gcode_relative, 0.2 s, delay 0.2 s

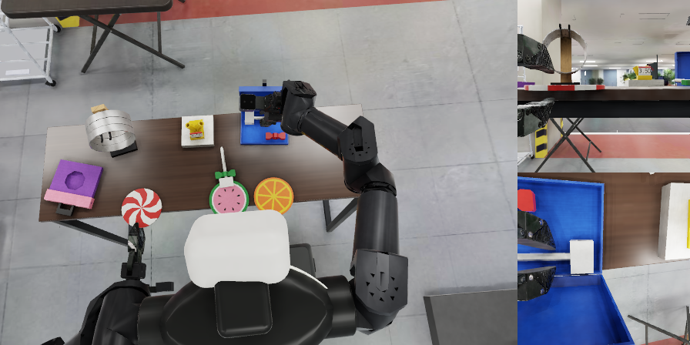R 622 -91 37, 26 27 -93, 96 -11 24, 24. L 284 351 22, 99 -11 0, 0 0 -100, 34. Camera 38 -32 1269, 30 -2 -95, -11 -99 -1

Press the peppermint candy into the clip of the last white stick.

T1 G91 G1 X0.0 Y0.0 Z0.0 A0.1 B0.3 C0.1 S0.0
T2 G91 G1 X0.0 Y-0.6 Z-0.3 A-0.1 B-0.1 C0.1 S0.0
